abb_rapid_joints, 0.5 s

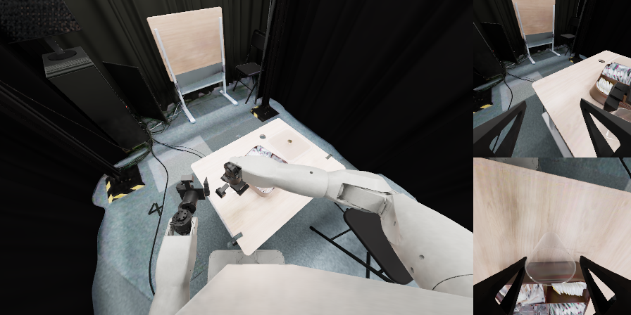R joints -52 -23 85 95 32 -27 82, 451 72 83, 0 1 -100, 70 72 1, 89. L joints -30 3 3 -126 5 27 -1, 449 249 171, 93 1 -36, 2 -100 2, 89. Torso joints -380. Base. Camera 160 58 771, 57 0 -82, 0 -100 -1
T_ROB_R: MoveAbsJ [-52.4,-23.1,85.1,95.4,32.5,-27.0,82.0], vmax, fine, tool0;
T_ROB_R: g_MoveTo 88.8;
T_ROB_L: MoveAbsJ [-30.4,3.2,2.9,-126.2,5.3,26.7,-0.9], vmax, fine, tool0;
T_ROB_L: g_MoveTo 89.0;
Set_torso [-380.0];
Set_base [0.0,0.0,0.0];

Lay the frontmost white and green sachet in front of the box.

T_ROB_R: MoveAbsJ [-58.0,-24.4,85.7,99.7,27.8,-28.6,85.2], vmax, fine, tool0;
T_ROB_R: g_MoveTo 81.6;
